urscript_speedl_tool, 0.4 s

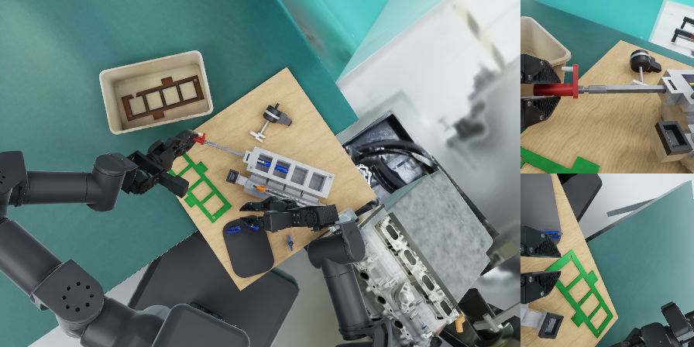R -44 1390 -41, -76 64 -1, -6 -6 100, 18. L -200 1436 171, 55 67 51, -24 71 -67, 16. Camera 1532, 0 100 5, 100 0 0

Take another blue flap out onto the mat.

speedl(in_tool([-0.031, 0.103, -0.088, -0.30, 0.13, 0.20]), a=5) # right
rq_move(210) # right
speedl(in_tool([0.000, 0.000, 0.000, 0.00, 0.00, 0.00]), a=5) # left
rq_move(255) # left
